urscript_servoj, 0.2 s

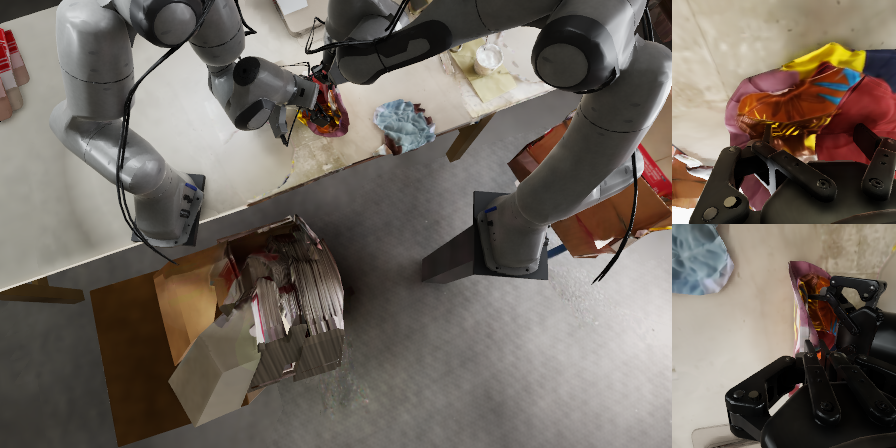R joints 30 21 28 -119 -6 142 33, 309 46 125, -6 13 -99, -44 89 14, 9. L joints -32 30 -17 -154 6 214 13, 299 65 16, 24 -49 -84, 90 44 0, 88. Camera -304 -10 1147, 22 1 -98, 8 -100 0
servoj([0.5174, 0.3740, 0.4905, -2.0833, -0.1071, 2.4838, 0.5727]) # right
rq_move(228) # right
servoj([-0.5564, 0.5311, -0.2889, -2.6799, 0.0988, 3.7395, 0.2320]) # left
rq_move(0) # left

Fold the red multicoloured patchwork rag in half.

servoj([0.5108, 0.3681, 0.4936, -2.0927, -0.0991, 2.4889, 0.5675]) # right
rq_move(254) # right
